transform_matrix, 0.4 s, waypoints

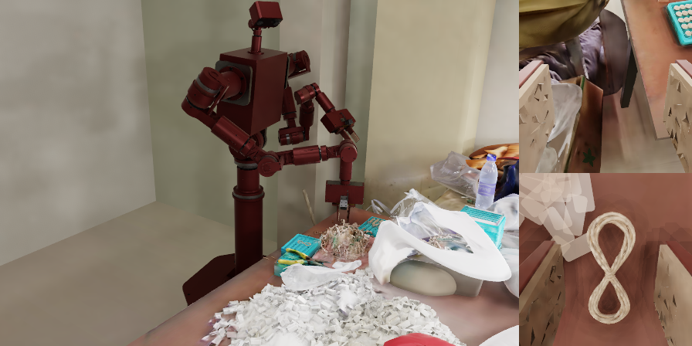R 479 -125 26, 0 1 -100, -96 -28 0, 30. L 422 137 260, 72 -26 -64, -34 -94 0, 37. Base. Head -34 57. Camera 1004 -1876 863, -42 84 -34, 89 45 0
right matrix: 0.284 -0.959 0.001 0.479 -0.959 -0.284 0.006 -0.125 -0.005 -0.003 -1.000 0.026; gripper: 0.030
left matrix: 0.603 -0.340 0.722 0.422 -0.220 -0.940 -0.260 0.137 0.767 -0.002 -0.641 0.260; gripper: 0.037
base: 0.000 0.000 0.000
head: -0.595 0.999

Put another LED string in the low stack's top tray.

right matrix: 0.284 -0.959 0.002 0.477 -0.959 -0.284 0.003 -0.121 -0.002 -0.003 -1.000 0.025; gripper: 0.036
left matrix: 0.603 -0.339 0.722 0.422 -0.219 -0.941 -0.259 0.137 0.767 -0.002 -0.641 0.260; gripper: 0.036
head: -0.593 1.000
